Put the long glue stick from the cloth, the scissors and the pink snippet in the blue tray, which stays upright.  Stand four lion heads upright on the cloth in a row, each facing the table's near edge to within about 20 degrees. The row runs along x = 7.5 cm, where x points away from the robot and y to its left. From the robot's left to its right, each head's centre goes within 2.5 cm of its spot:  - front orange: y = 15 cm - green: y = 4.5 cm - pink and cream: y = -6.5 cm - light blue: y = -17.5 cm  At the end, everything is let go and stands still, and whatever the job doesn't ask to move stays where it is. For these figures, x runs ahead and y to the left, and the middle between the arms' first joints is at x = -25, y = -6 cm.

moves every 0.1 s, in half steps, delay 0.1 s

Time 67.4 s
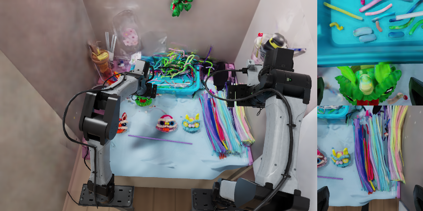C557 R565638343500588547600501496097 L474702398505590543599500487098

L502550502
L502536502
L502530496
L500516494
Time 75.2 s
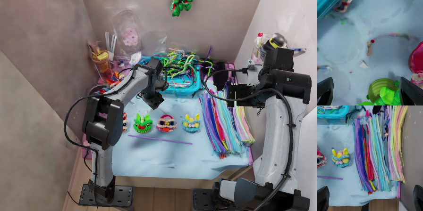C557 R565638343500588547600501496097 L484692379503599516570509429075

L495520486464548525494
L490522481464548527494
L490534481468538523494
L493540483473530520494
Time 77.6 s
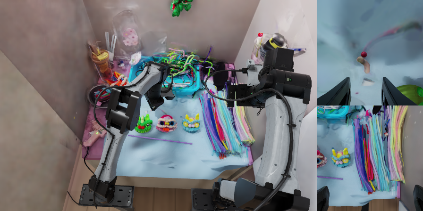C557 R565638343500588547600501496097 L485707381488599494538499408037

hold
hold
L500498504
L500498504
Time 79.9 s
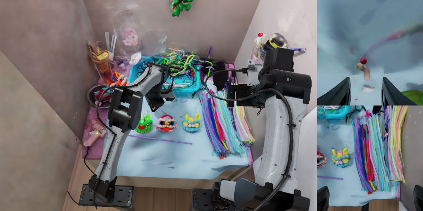C557 R565638343501588547600501496097 L485710381487599492538498408037

L502518506
L502522504
L500522502
L500526498
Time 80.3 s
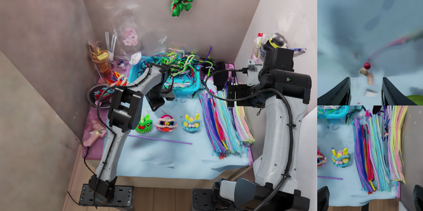C557 R565638343501588547600501496097 L486711382487599494538499408037

L500528496
L498526496
L498528496
L500528498
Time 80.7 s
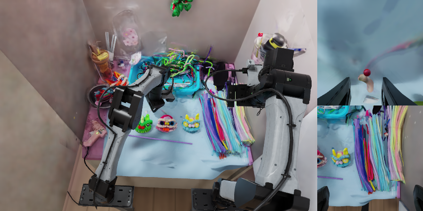C557 R565638343501588547600501496097 L486713382487599494538499408037

L500530498
L500500500
hold
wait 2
L500502500500500500464
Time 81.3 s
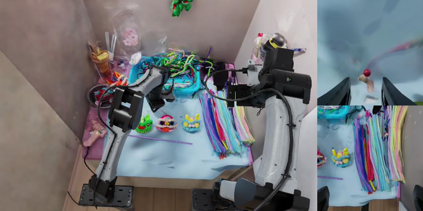C557 R565638343501588547600501496097 L486713382487599494538500408037

L500502500500500500464
L500502500500500500486
L500502500500500500489
L500502500500500500489
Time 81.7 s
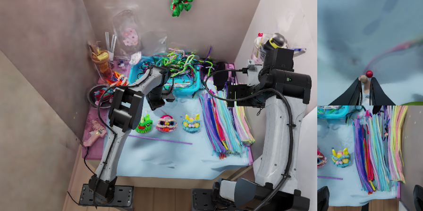C557 R565638343501588547600501496097 L486713382487599494538499408012

L500502500500500500489
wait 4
L500478500
L500456500502500500490
L500414500504500498490
L498380498
L493360509510504497490
L483356519512506495490
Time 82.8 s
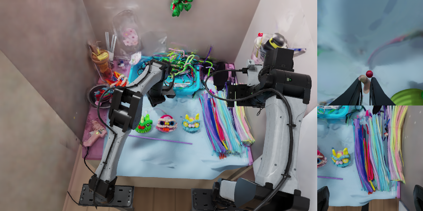C557 R565638343501588547600501496097 L487704385488599496538501408012

L468398533516514495490
L458436549520522496490
L447476562520524496490
L450480582528528494490
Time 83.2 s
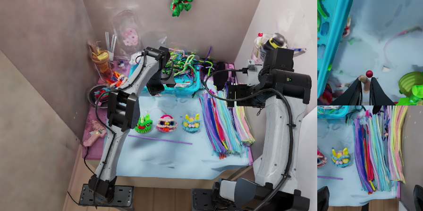C557 R565638343501588547600501496097 L486692391492600505533508406012

L462476583531526492490
L469474589533528491490
L471472592535530491490
L475470590535530489490
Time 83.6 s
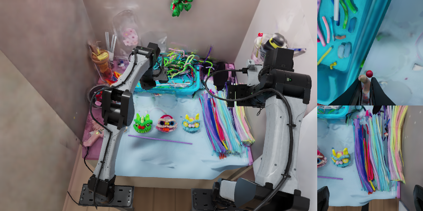C557 R565638343501588547600501496097 L479693401495599516524516404012

L475482596537530489490
L477496598537530487490
L486502577529526490490
L497520560517520491490
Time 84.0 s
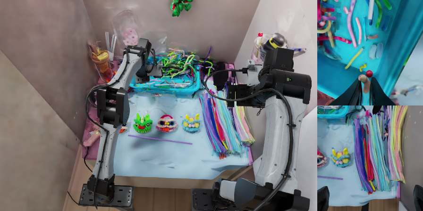C557 R565638343501588547600501496097 L473693413501596530514529405012

L505536546510514493490
L509548535504510496490
L504540530504508496490
L504516528508506495490
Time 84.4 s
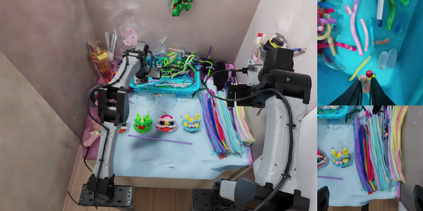C557 R565638343501588547600501496097 L473702418503595530510530405012

L504500530510504493490
L502494528510504493490
L502498526508504493490
L500504520506504496490
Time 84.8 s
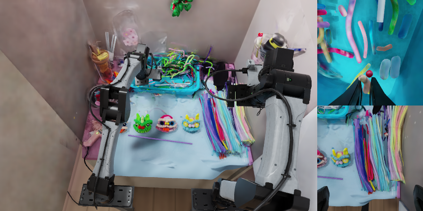C557 R565638343501588547600501496097 L473705419504595530509530405012

L500504520506504496490
L500504520506502496490
L498502522508502495490
L498496520508502495490
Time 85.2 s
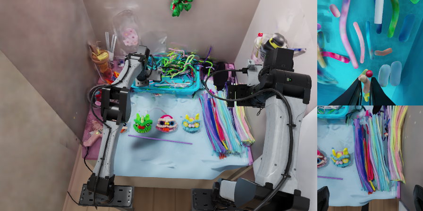C557 R565638343501588547600501496097 L474709420503596529509528404012

L497490518508502495490
L497488516508502495490
L497488516506502496490
L497488514506502496490
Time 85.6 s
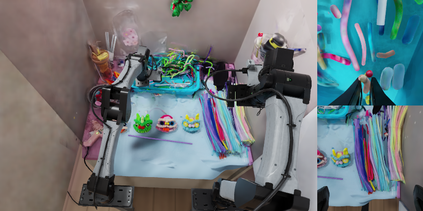C557 R565638343501588547600501496097 L474709421504595530509529405012

L497490514506502496490
L497490510504502496490
L499490508
L502492506
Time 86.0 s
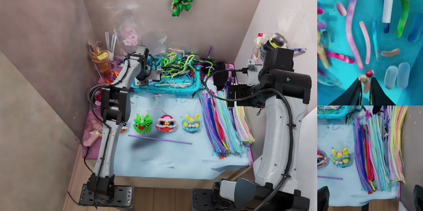C557 R565638343501588547600501496097 L473709422505595530509530405012

L504492504
L504494504
L502494504
hold
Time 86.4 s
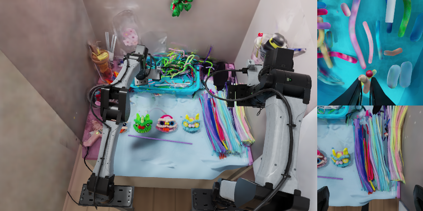C557 R565638343501588547600501496097 L473708422506595531509531405012

hold
L500506496
L500506496
L500506496
L500506496
L500506496
L500506496
L500506496
L500504496
L500504496
L500504496
L500504496
L500504496500500500514
L500504496500500500510
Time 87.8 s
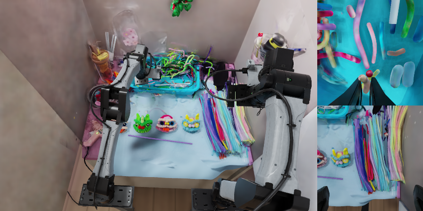C557 R565638343501588547600501496097 L473707423506595532509531405013

L500500498500500500508
L503484508
L503480510506500500500
L503480510506500500500
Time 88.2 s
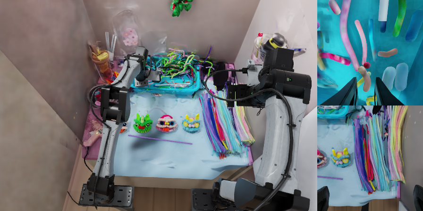C557 R565638343501588547600501496097 L473710421506595529509529405022

L503482510506500500500
L502460506
L500438502
L497398490510500499500
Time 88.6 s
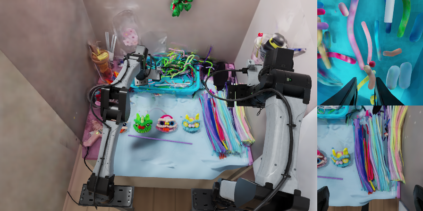C557 R565638343501588547600501496097 L473707423506595532509531405022

L494378474512500499500
L486376451510496497500
L480366447514492493500
L469386436511476487510
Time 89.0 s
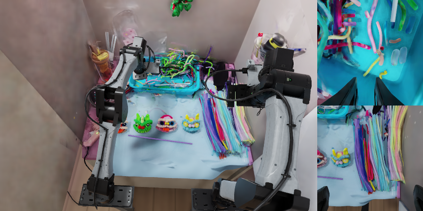C557 R565638343501588547600501496097 L472690420507592537509537407022

L463412431507462481510
L456438429502454478513
L453450433502452478508
L462462449502458480500
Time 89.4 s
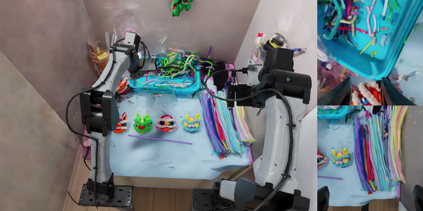C557 R565638343501588547600501496097 L468676408508591541524538411037

L464460449502458480508
L464456447502458478508
L466462448500462480505
L464456445502460480508
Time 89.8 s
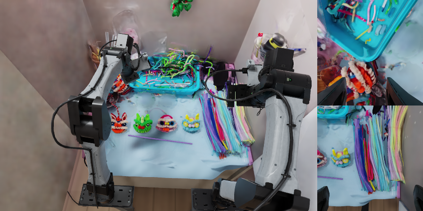C557 R565638343501588547600501496097 L462670399507590543544536418047

L463458437500458478508
L467470438498462480500
L465466434496460480509
L463466431496458478508
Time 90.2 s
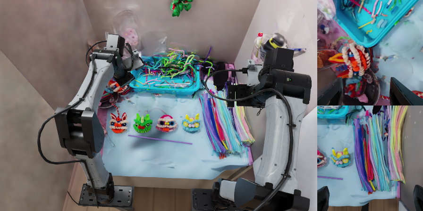C557 R565638343501588547600501496097 L457662391507588547560534428056

L467474434494462480500
L462472429494462480508
L462470427494460478508
L467480430492464481500
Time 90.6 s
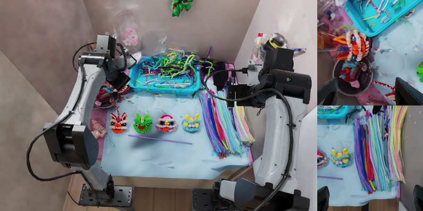C557 R565638343501588547600501496097 L452655383506587549574529440068

L464476429492462481508
L464476425492460479508
L469484430490464481505
L466480426490462481509
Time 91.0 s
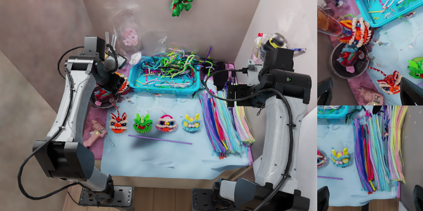C557 R565638343501588547600501496097 L447648374505586551586522454078

L466478422490460479508
L469484430490464481500
L471480432492464481508
L475480438493468483508
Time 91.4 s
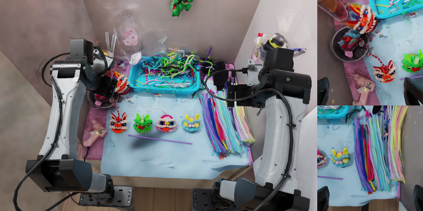C557 R565638343501588547600501496097 L441643365503586550594514470088

L478482444493470483500
L480480451495474486500
L487484463497480488500
L490488469497484490505
